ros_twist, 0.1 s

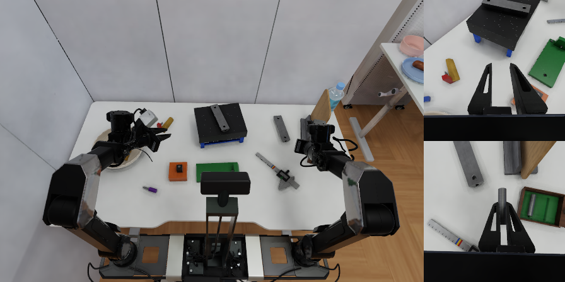R 353 -350 105, 68 -16 -71, -23 -97 0, 11. L 358 181 168, 56 -68 -47, -78 -63 -1, 27. Camera -133 22 853, 56 -1 -83, 0 -100 1

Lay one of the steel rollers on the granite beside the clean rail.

right_twist: {linear: {x: 0.028, y: 0.162, z: 0.048}, angular: {x: 0.02, y: -0.02, z: 0.26}}
right_gripper: {position: 0.000}
left_twist: {linear: {x: 0.000, y: 0.000, z: 0.000}, angular: {x: 0.00, y: 0.00, z: 0.00}}
left_gripper: {position: 0.027}
